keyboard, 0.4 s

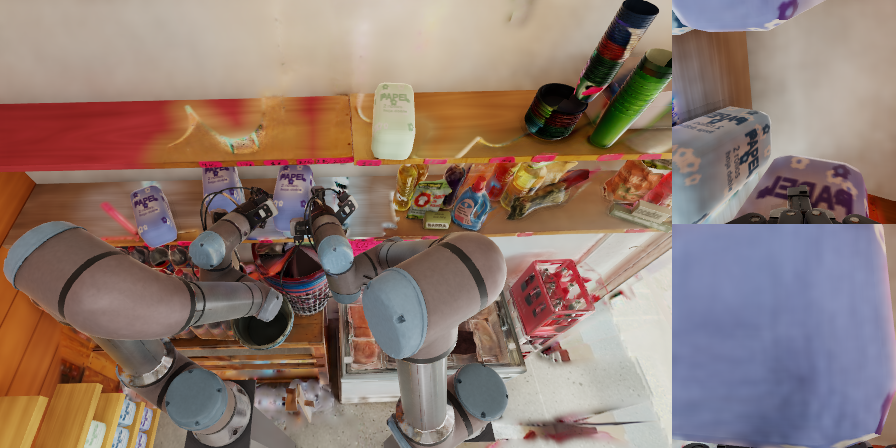R -70 863 687, -20 42 88, 2 -90 44, 47. L -200 857 688, 34 41 85, 2 -90 43, 0. Camera 1096, -1 82 57, 100 1 0

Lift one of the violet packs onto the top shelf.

R> d3 r29 s39 k4 L> d2 r29 s38 k4 x1
